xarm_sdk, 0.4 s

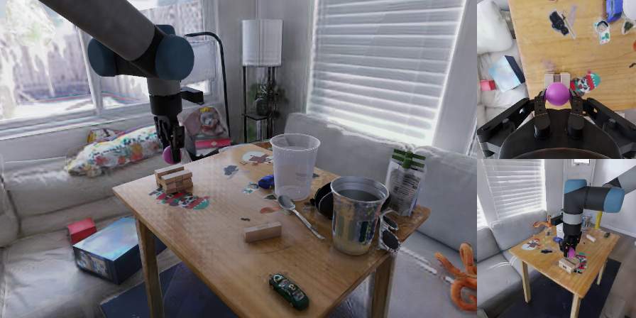R 523 193 94, 0 0 -100, -17 -98 0, 45. Camera 126 -455 388, 65 66 -39, 71 -71 -2
arm.set_servo_cartesian([522.7, 193.2, 93.9, -180.0, 0.1, -10.0])
arm.set_gripper_position(451)

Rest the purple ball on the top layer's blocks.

arm.set_servo_cartesian([522.1, 194.6, 90.1, -180.0, 0.4, -9.9])
arm.set_gripper_position(49)
